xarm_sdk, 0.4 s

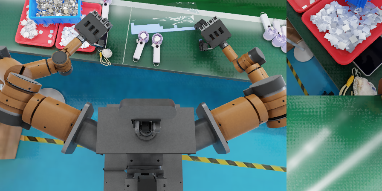R 546 -360 19, 21 3 -98, -98 3 -21, 80, tips -96 -73 150, -125 -151 153, -101 -171 151, -37 -90 43, -19 -109 35. L 495 240 116, 7 7 -99, 99 -8 7, 63, tips -95 71 152, -112 136 153, -88 155 151, -37 90 42, -19 109 35. Camera -154 20 1358, 23 -1 -97, 0 -100 1
right.set_servo_cartesian([546.1, -359.9, 19.3, -167.8, 2.3, -91.4])
right.set_gripper_position(456)
right.move_thumb(-96.4, -72.6, 150.0)
right.move_index(-125.2, -151.0, 153.2)
right.move_middle(-101.0, -170.8, 151.2)
right.move_ring(-37.2, -90.4, 42.8)
right.move_little(-18.9, -109.0, 34.8)
left.set_servo_cartesian([494.7, 240.2, 115.5, 176.1, -4.6, 85.8])
left.set_gripper_position(355)
left.move_thumb(-94.9, 71.0, 151.6)
left.move_index(-112.1, 136.4, 153.4)
left.move_middle(-87.7, 154.7, 151.2)
left.move_ring(-36.8, 90.4, 42.5)
left.move_little(-18.6, 109.2, 34.6)

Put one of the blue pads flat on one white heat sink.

right.set_servo_cartesian([523.8, -358.9, 18.5, -167.8, 2.3, -92.3])
right.set_gripper_position(455)
right.move_thumb(-96.3, -71.1, 151.3)
right.move_middle(-101.4, -171.3, 151.1)
right.move_ring(-37.6, -90.7, 42.3)
right.move_little(-18.8, -109.1, 35.2)
left.set_servo_cartesian([494.8, 240.5, 115.6, 176.0, -4.7, 85.8])
left.set_gripper_position(351)
left.move_thumb(-94.4, 71.6, 151.1)
left.move_index(-112.4, 136.8, 153.4)
left.move_middle(-88.0, 155.1, 151.2)
left.move_ring(-37.1, 90.7, 42.3)
left.move_little(-18.7, 109.4, 34.6)
